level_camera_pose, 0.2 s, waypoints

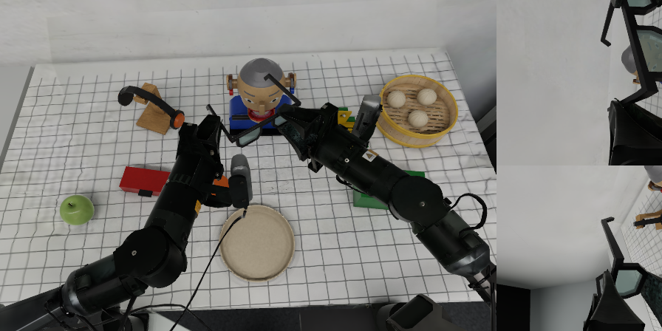R 50 449 302, -73 10 67, 2 99 -13, 31. L -67 437 283, 25 14 96, 2 99 -15, 6. Camera 857, -3 90 44, 100 3 0
R512612326427510567502599487031 L483609321525514596502599485006

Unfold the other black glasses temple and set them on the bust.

R513612326427510568501599487020 L482609321524513596503599486004
